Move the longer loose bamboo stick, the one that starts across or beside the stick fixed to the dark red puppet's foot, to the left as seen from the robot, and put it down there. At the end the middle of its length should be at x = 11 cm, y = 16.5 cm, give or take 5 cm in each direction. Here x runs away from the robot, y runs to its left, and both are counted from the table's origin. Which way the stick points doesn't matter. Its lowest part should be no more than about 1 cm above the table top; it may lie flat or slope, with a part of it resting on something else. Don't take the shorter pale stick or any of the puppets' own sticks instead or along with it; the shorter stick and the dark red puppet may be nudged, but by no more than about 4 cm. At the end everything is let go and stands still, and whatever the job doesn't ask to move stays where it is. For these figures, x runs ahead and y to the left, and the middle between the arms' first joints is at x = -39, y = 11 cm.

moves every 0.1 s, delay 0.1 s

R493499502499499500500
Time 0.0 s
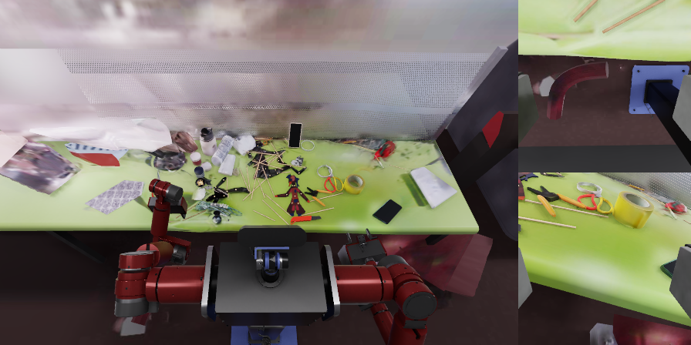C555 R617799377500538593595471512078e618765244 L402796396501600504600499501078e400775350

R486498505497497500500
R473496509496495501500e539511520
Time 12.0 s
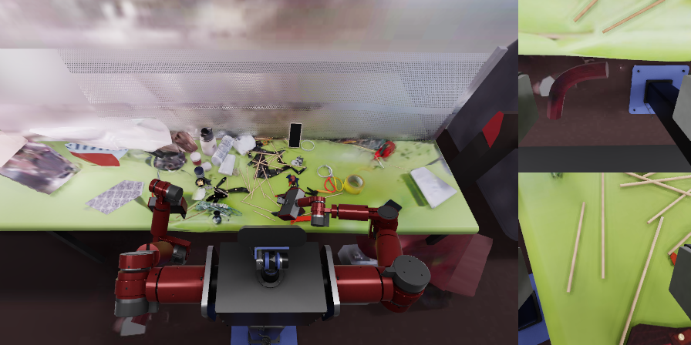C555 R524804414443576530537491592077e628743370 L402796396501600504600499501078e400775350

done
